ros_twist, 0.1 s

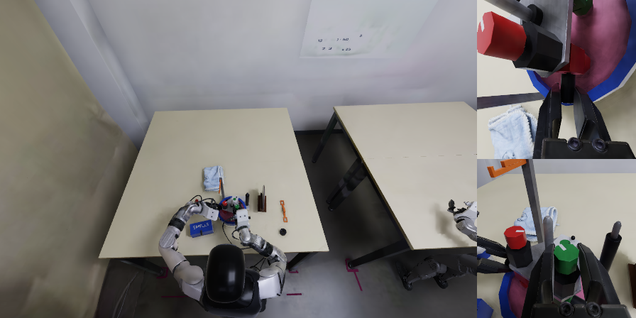R 339 -18 169, 97 23 -11, 23 -97 -4, 22. L 360 77 105, 32 -69 -65, -72 27 -64, 14. Camera -65 -41 1072, 62 1 -79, 0 -100 -2

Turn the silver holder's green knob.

right_twist: {linear: {x: -0.006, y: -0.001, z: 0.000}, angular: {x: 0.08, y: -0.08, z: 0.78}}
right_gripper: {position: 0.000}
left_twist: {linear: {x: -0.002, y: -0.012, z: -0.001}, angular: {x: 0.06, y: -0.14, z: -0.02}}
left_gripper: {position: 0.000}
